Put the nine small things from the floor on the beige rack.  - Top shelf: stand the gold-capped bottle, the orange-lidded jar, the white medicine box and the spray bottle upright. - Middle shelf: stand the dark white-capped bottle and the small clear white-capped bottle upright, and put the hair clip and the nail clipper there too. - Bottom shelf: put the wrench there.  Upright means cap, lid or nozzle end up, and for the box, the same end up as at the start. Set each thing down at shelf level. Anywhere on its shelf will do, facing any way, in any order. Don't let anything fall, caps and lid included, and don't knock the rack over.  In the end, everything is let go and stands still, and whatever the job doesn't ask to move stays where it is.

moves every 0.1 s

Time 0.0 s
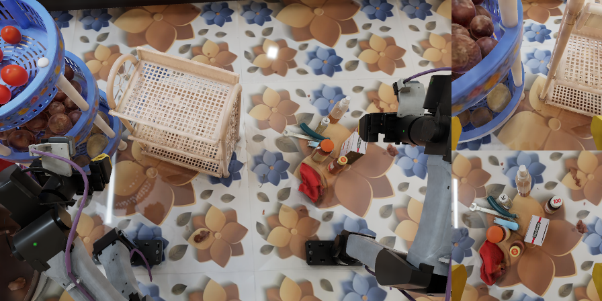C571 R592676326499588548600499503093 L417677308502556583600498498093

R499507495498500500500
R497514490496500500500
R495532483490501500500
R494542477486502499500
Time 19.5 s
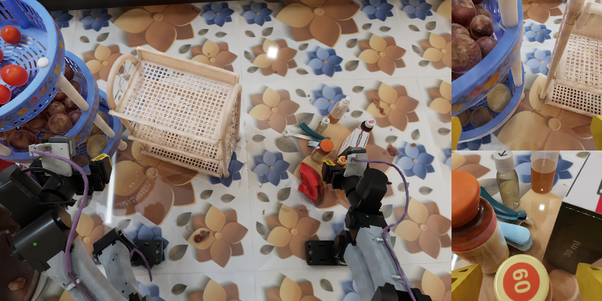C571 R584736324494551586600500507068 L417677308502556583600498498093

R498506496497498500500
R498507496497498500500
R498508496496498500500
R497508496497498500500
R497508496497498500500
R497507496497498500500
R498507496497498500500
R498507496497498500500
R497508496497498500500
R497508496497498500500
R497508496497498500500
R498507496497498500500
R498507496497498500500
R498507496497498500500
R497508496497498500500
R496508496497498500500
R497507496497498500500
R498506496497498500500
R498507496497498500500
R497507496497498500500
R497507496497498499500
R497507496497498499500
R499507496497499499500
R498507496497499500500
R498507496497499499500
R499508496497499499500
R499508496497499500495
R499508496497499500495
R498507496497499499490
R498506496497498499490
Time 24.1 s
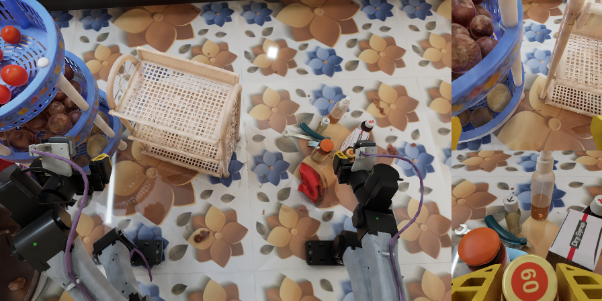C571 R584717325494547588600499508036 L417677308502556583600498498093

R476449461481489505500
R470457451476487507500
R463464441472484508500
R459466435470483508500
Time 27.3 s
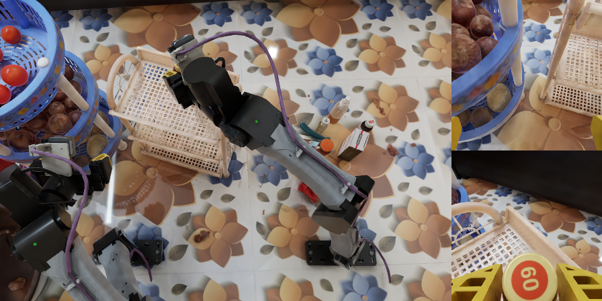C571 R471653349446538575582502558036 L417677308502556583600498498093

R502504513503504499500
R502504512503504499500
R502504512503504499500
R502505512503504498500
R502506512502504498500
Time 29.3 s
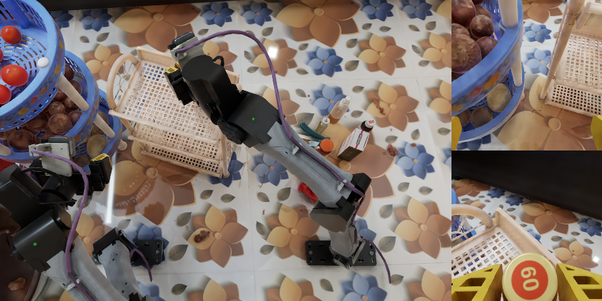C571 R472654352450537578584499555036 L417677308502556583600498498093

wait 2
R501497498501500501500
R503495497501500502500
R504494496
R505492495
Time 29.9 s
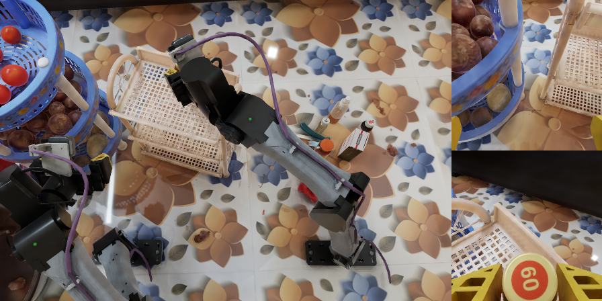C571 R471657353450538578584498554036 L417677308502556583600498498093

R506488494502499504500
R506490494502499504500
R508487493502499504500
R500500500500500500500
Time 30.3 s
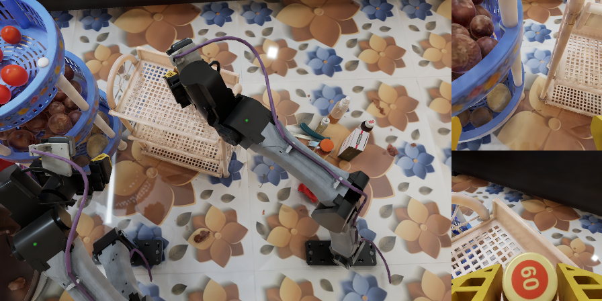C571 R471660354450538578584498554036 L417677308502556583600498498093

hold
hold
hold
R501499500500500500522
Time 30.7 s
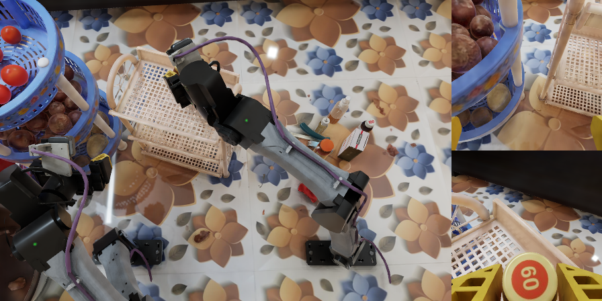C571 R470660354450538578584498554040 L417677308502556583600498498093

R501499499500500500522
R501499499500500500514
hold
hold
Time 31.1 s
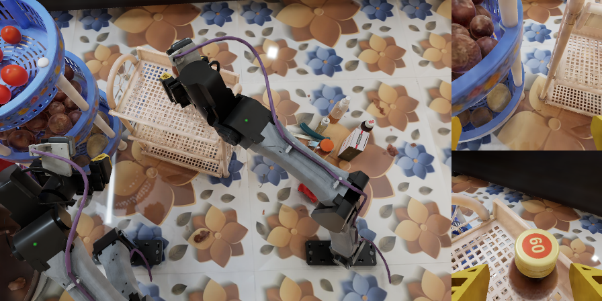C571 R470660354450538578584498554057 L417677308502556583600498498093

hold
R505493488500499499500
R508488477499498499500
R516482466
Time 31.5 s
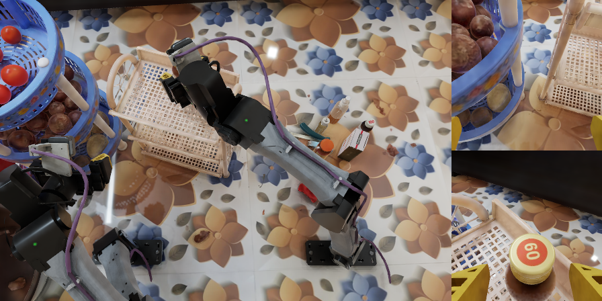C571 R471660353451538578584498554057 L417677308502556583600498498093

R525475457498499500500
R540466443500500497500
R552459437502500495500
R568466441504504488518
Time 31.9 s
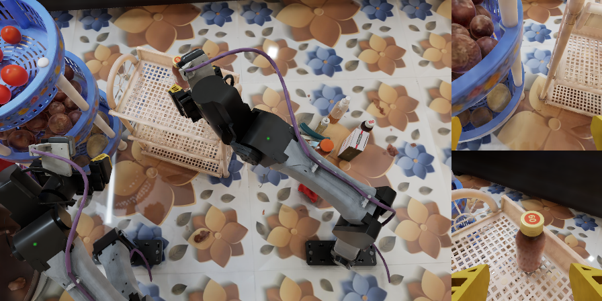C571 R480650340451537579584495554061 L417677308502556583600498498093

R578475449506506480517
R586497460506510473509
R590515467504513467500
R591534472500518472500
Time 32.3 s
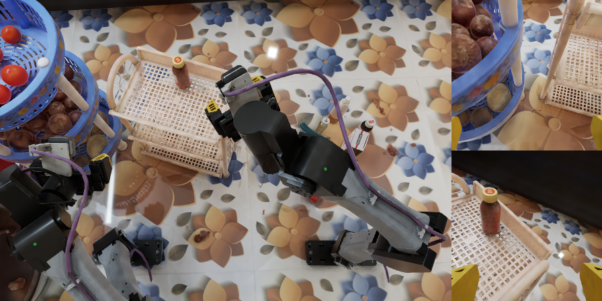C571 R503644329466537586586476545074 L417677308502556583600498498093

R590542473499521479500
R587552475498525490500
R584553477498528500500
R580554478501529509500
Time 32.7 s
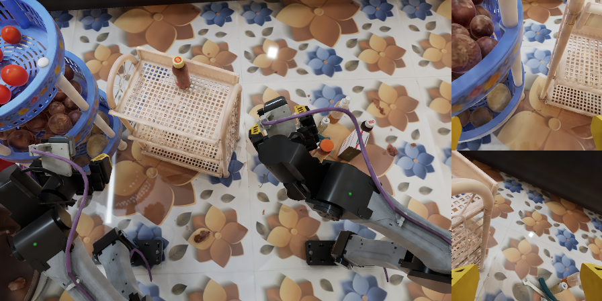C571 R528660322491542590591466525074 L417677308502556583600498498093

R577555479503529513500
R575555478506528515500
R572551479509526517500
R569550479512524517500
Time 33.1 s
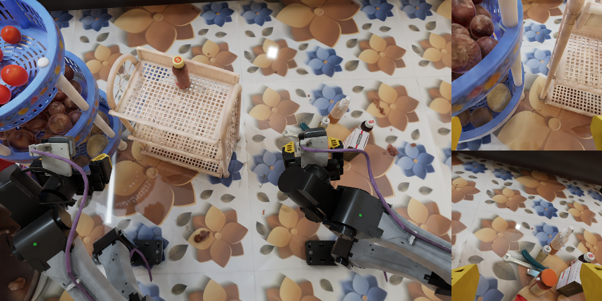C571 R550680316510539592597474500074 L417677308502556583600498498093

R568551479514522517500
R561553484514520516500
R556554489514519515500
R540553501511517512500
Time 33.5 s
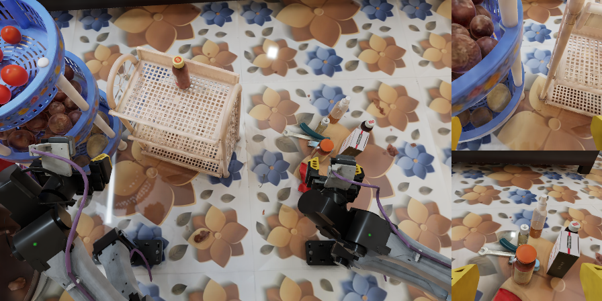C571 R568698311522530593597488481074 L417677308502556583600498498093

R526551511508515511500
R508543520505511509500
R496538524502506507500
R486531525500501506500
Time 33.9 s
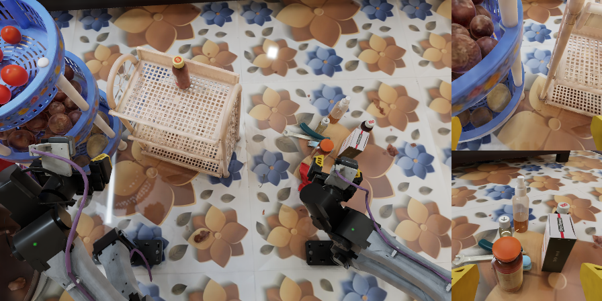C571 R573712317535528589594495465074 L417677308502556583600498498093

R483527524499499506500
R484519518500498506500
R488513512500498506500
R493509505500497504500
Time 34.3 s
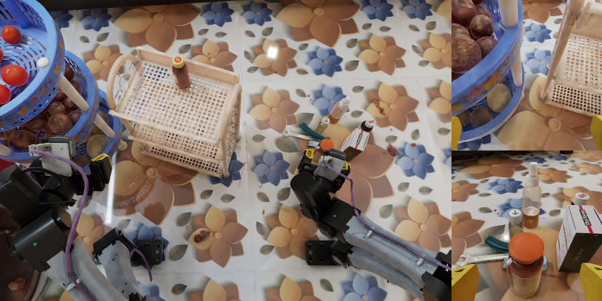C571 R569718323535530589593497464074 L417677308502556583600498498093

R497506501500498503500
R500507498
R501510497497498499500
R502510496496498499500
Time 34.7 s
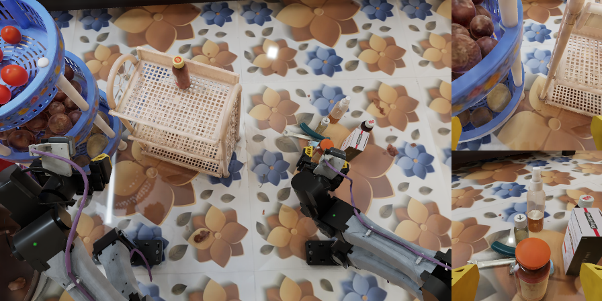C571 R568717324534529590593501464074 L417677308502556583600498498093

R502511496496498499500
R502511496496498498500
R502511496496498498500
R502511496496498498500
R502511495496498498500
R502511495496498498500
R502511495496498498500
R502511495496498498500
R502511495496498498500
R502511496496498498500
R502508496497499499500
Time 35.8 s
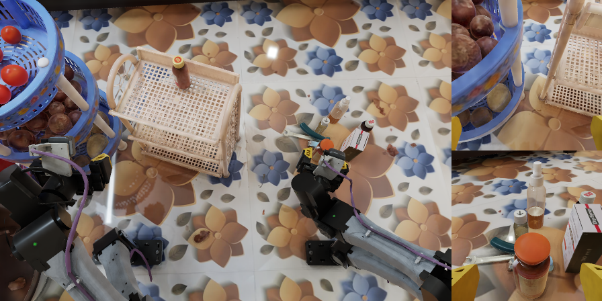C571 R568719323533530590594500466074 L417677308502556583600498498093

R502505498
R502503498
R502503498
R502503498
R502503498
R502503498
R502503498
R502503498
R502503498
R503505500
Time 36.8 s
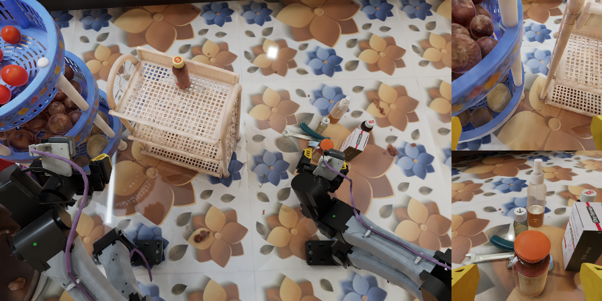C571 R568719323533531589594499466074 L417677308502556583600498498093

R503506502
R505509507
R504510512
R502511515
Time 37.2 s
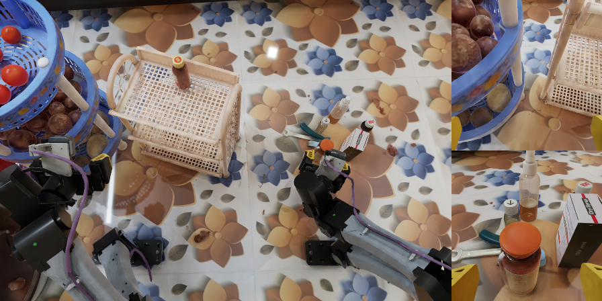C571 R572724324535534587593496464074 L417677308502556583600498498093

R499509518503498502500
R497506519505497503500
R497504520506497503500
R496501520506497504500
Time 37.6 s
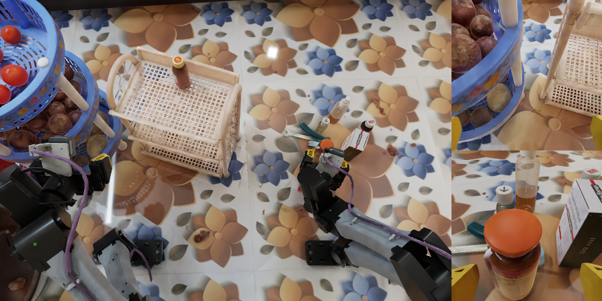C571 R574731327536535586593493464074 L417677308502556583600498498093

R495499519507497504500
R495496518507497504500
R495497516506498504500
R496496515506498503500
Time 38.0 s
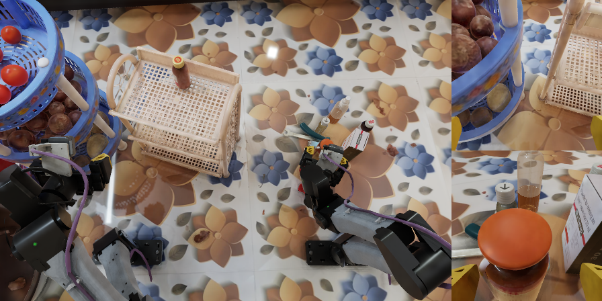C571 R574734330535535587593494465074 L417677308502556583600498498093

R496498515506498503500
R497497514506498503500
R497496512506499503500
R496493509506499503500
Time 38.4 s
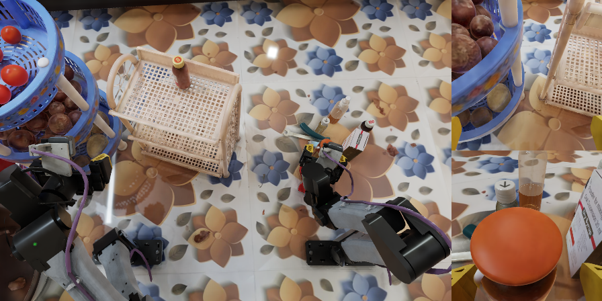C571 R575735333534535587594495465074 L417677308502556583600498498093

R496492507505499502500
R497492506505499502500
R497493506504499502500
R497493506504499502500
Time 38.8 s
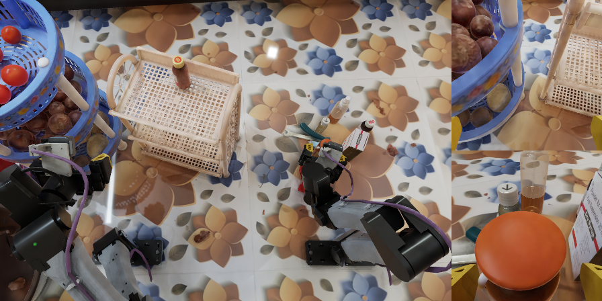C571 R574735333534534588594497465074 L417677308502556583600498498093

R497494505504499501500
R497494505504499501500
R498494505504499501500
R498495504503499501500
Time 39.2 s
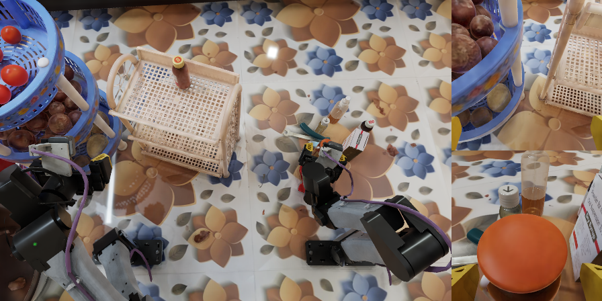C571 R574735333533534588594497466074 L417677308502556583600498498093

R498495504503499501500
R498495504503500501500
R498495504503500501500
R498495504503500501500
R498495504503500501500
R498495504503500501500
R498495504503500501500
R499495504
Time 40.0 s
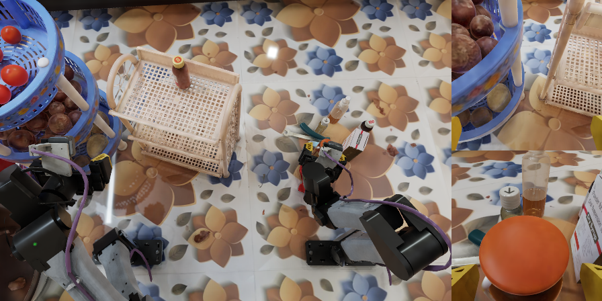C571 R574734334533533588594498466074 L417677308502556583600498498093

R499496503
R499497502
R500498502
R500498501
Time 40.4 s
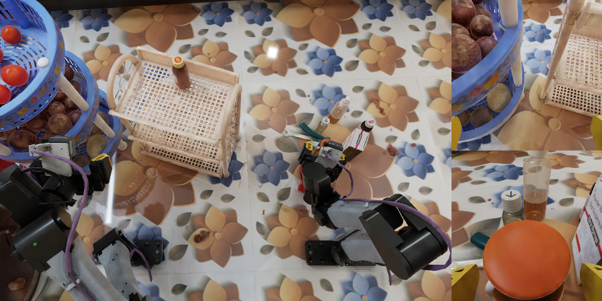C571 R574734334533532589594499466074 L417677308502556583600498498093

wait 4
R500499501500500500495
R500499501500500500495
R500499501500500500490
R500499501500500500490
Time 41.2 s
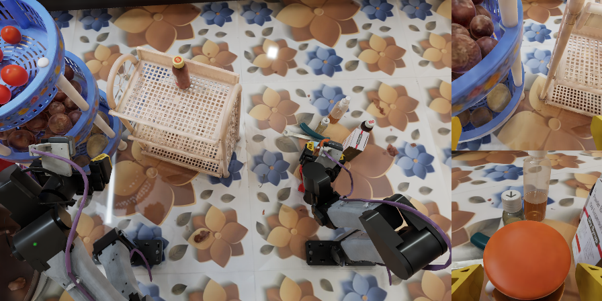C571 R574734334533532589594499466064 L417677308502556583600498498093

R500499501500500500490
R500499501500500500490
R500499501500500500490
R499499501500500500490
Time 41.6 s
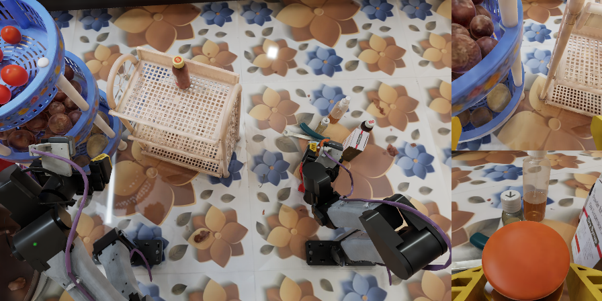C571 R574734334533532589594498466050 L417677308502556583600498498093

R499499501500500500490
R499499501500500500490
R499499501500500500490
R499499501500500500495
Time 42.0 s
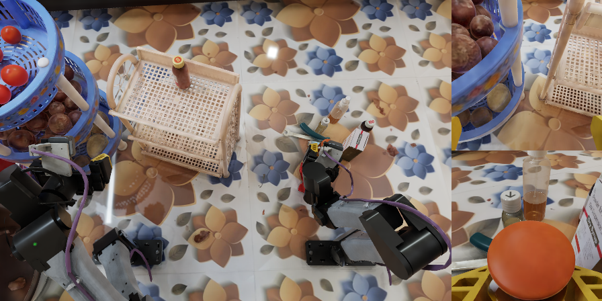C571 R574734334533532589594498466044 L417677308502556583600498498093

R499499501500500500495
R498491503501500500495
R497483504501500501505
R495470502502498501500
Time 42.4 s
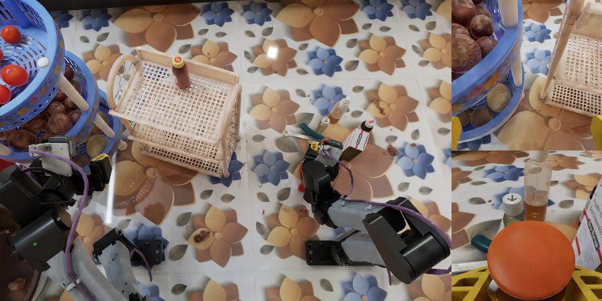C571 R573731335533532589594499466044 L417677308502556583600498498093

R492460500502497501500
R491447495500495500500
R491441491497494498500
R487437487495491497500
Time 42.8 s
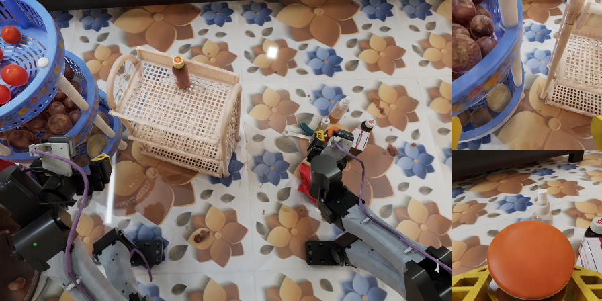C571 R572709335529525592595506468044 L417677308502556583600498498093

R483439485493489496500
R476444483491485495500
R471444481491482495500
R464442479493479497500
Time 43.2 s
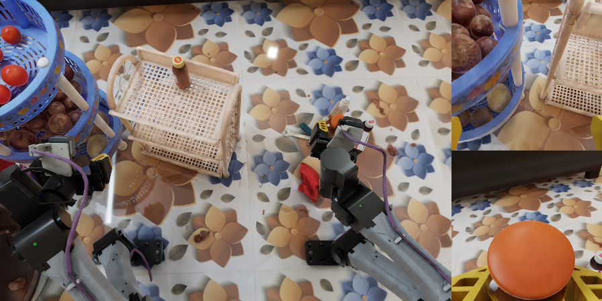C571 R564684332517526595598506481044 L417677308502556583600498498093

R459440478496478498500
R453441478497477499500
R449444479498477499500
R442448481499476499500
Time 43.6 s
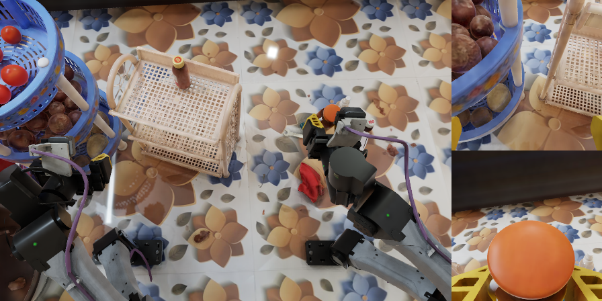C571 R550660325494524597599510504044 L417677308502556583600498498093

R438452481500476499500
R432456481500475500500
R430456482501474501500
R426457484502474502500
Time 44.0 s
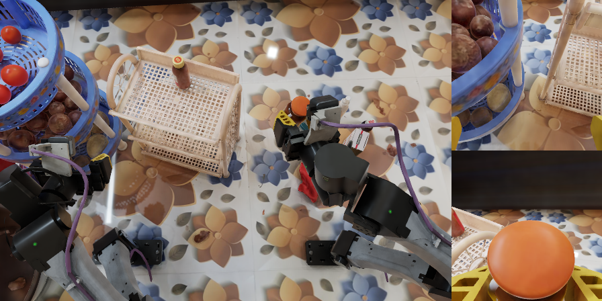C571 R528644321469523592595510529044 L417677308502556583600498498093

R422459486503473503500
R415468492504472502500
R410475497504472501500
R406482505505472501500
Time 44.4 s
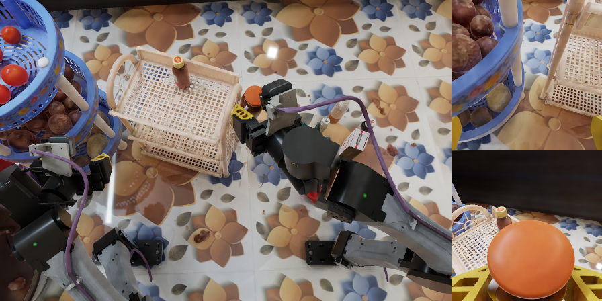C571 R505637321449523583586508550044 L417677308502556583600498498093

R403483509506471503500
R405489514508472504500
R407492519509473504500
R413499524509476505500
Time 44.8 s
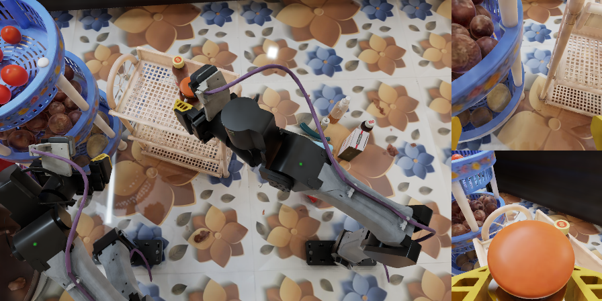C571 R476641327431525568571503570044 L417677308502556583600498498093

R417502527510479506500
R427507523509482506500
R436508519508485507500
R451505514507488508500
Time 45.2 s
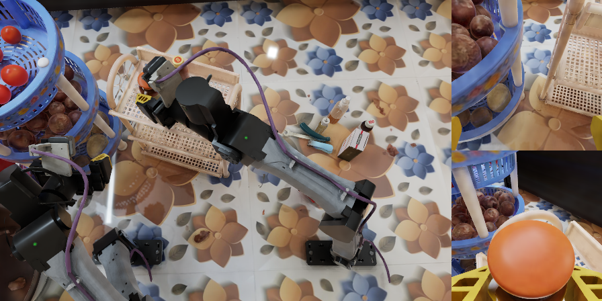C571 R455652336423527558560500580044 L417677308502556583600498498093

R461502512507491509500
R473495509507494510500
R479489508507496510500
R485484505506497510500
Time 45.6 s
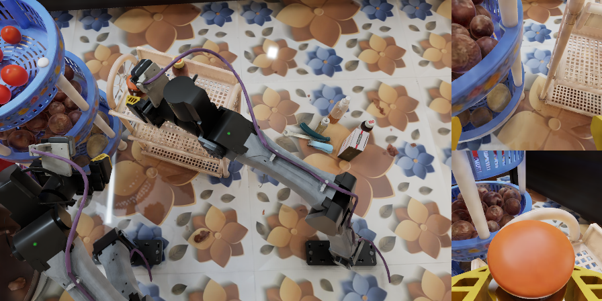C571 R448657338421526555557499582044 L417677308502556583600498498093

R489482503505497509500
R490482503505497509500
R491483503505497509500
R491485503504498508500
